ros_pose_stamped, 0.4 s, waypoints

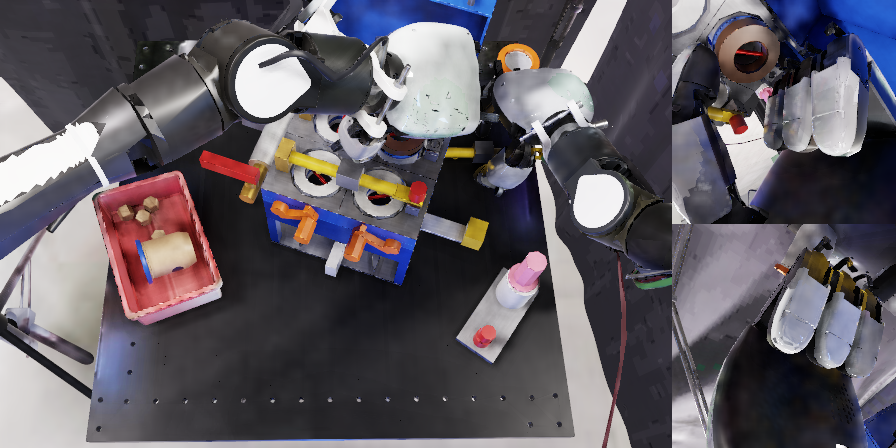R 552 -194 16, 9 60 -79, -100 5 -8, 41, tips 32 103 73, 33 37 79, 25 75 6, 39 75 -6, 52 74 -22. L 497 -80 152, 0 -3 -100, 36 -93 3, 48, tips 22 -104 71, 21 -31 74, 23 -72 9, 39 -70 -3, 56 -67 -12. Camera 149 -8 721, 40 -1 -92, 0 -100 1
right_pose: {position: {x: 0.5524, y: -0.1944, z: 0.0162}, orientation: {x: -0.662, y: 0.676, z: 0.194, w: 0.259}}
right_gripper: {position: 0.0407}
right_thumb: {thumb_x: 0.0316, thumb_y: 0.1029, thumb_z: 0.0727}
right_index: {index_x: 0.0328, index_y: 0.0366, index_z: 0.0789}
right_middle: {middle_x: 0.0246, middle_y: 0.0747, middle_z: 0.0062}
right_ring: {ring_x: 0.0394, ring_y: 0.0750, ring_z: -0.0060}
right_little: {little_x: 0.0521, little_y: 0.0741, little_z: -0.0224}
left_pose: {position: {x: 0.4975, y: -0.0800, z: 0.1517}, orientation: {x: 0.983, y: 0.182, z: -0.002, w: 0.014}}
left_gripper: {position: 0.0477}
left_thumb: {thumb_x: 0.0218, thumb_y: -0.1042, thumb_z: 0.0709}
left_index: {index_x: 0.0208, index_y: -0.0306, index_z: 0.0737}
left_middle: {middle_x: 0.0227, middle_y: -0.0721, middle_z: 0.0088}
left_ring: {ring_x: 0.0391, ring_y: -0.0704, ring_z: -0.0033}
left_little: {little_x: 0.0558, little_y: -0.0670, little_z: -0.0121}

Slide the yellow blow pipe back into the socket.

right_pose: {position: {x: 0.5523, y: -0.1944, z: 0.0161}, orientation: {x: -0.662, y: 0.676, z: 0.194, w: 0.260}}
right_gripper: {position: 0.0348}
right_thumb: {thumb_x: 0.0315, thumb_y: 0.1032, thumb_z: 0.0728}
right_index: {index_x: 0.0328, index_y: 0.0363, index_z: 0.0790}
left_pose: {position: {x: 0.4973, y: -0.0802, z: 0.1517}, orientation: {x: 0.983, y: 0.181, z: 0.001, w: 0.013}}
left_gripper: {position: 0.0040}
left_thumb: {thumb_x: 0.0219, thumb_y: -0.1044, thumb_z: 0.0709}
left_index: {index_x: 0.0208, index_y: -0.0307, index_z: 0.0736}
